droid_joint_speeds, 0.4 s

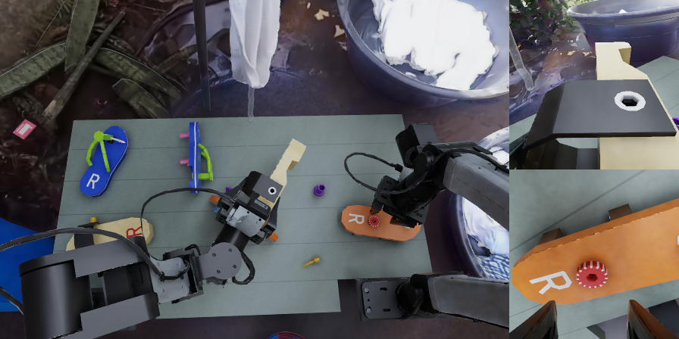R joints 3 87 41 -54 -6 33, 178 -306 166, -17 11 -98, -51 -86 -1, 46. L joints -75 117 31 74 -44 -2, 218 -27 230, 85 -50 -15, -52 -85 -11, 75. Camera 55 3 883, 31 -3 -95, -3 -100 2

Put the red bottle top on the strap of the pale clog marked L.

[0.00, -0.01, 0.00, 0.00, 0.02, 0.00, 0.53, 0.00, 0.00, 0.00, 0.00, 0.00, 0.00, 0.65]
